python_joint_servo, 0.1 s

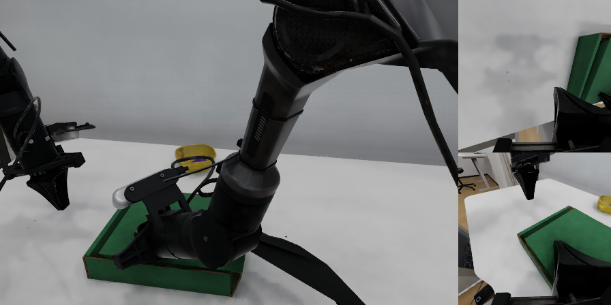R joints 60 135 -61 10 -40 -7, 253 152 59, 48 71 -52, 83 -55 0, 0. L joints 13 111 -53 -23 40 29, 300 319 71, 0 -26 -96, 4 -96 26, 0. Camera -167 -73 435, 88 18 -45, 20 -98 0
right.servo_j([1.047, 2.364, -1.063, 0.181, -0.706, -0.117])
right.gripper.move(0.000)
left.servo_j([0.223, 1.934, -0.917, -0.398, 0.690, 0.514])
left.gripper.move(0.000)

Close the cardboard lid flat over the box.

right.servo_j([1.014, 2.223, -0.956, 0.161, -0.618, -0.104])
